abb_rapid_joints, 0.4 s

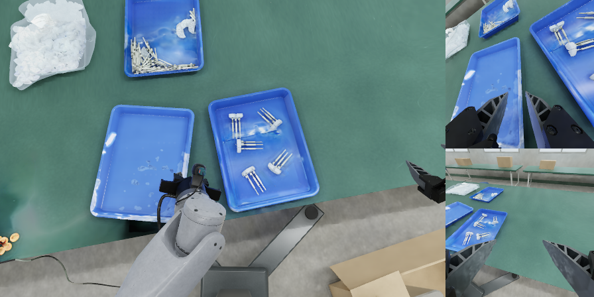R joints -15 22 -20 -112 70 1 19, 350 -392 247, 74 33 -59, 41 -91 0, 82. L joints 101 -76 -53 -111 -36 57 64, 346 120 78, 59 26 -77, -8 -93 -37, 30. Camera 153 -8 867, 33 4 -94, 1 -100 -4
T_ROB_R: MoveAbsJ [-14.6,22.5,-19.9,-112.3,69.5,0.9,19.3], vmax, fine, tool0;
T_ROB_R: g_MoveTo 81.8;
T_ROB_L: MoveAbsJ [101.2,-76.5,-53.2,-111.4,-35.9,56.9,64.0], vmax, fine, tool0;
T_ROB_L: g_MoveTo 30.4;

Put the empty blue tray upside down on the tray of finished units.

T_ROB_L: MoveAbsJ [100.2,-77.9,-52.7,-108.9,-35.4,56.5,64.6], vmax, fine, tool0;
T_ROB_L: g_MoveTo 30.1;
